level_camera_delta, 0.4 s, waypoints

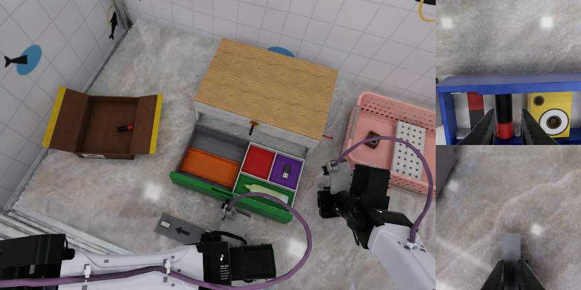R 281 727 163, -5 89 44, 99 0 12, 11. L 17 705 28, 11 97 20, 93 -3 -37, 19. Camera 753, 0 92 38, 100 0 0

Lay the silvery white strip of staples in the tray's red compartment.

R475419520512505500489 L475449530502507490499
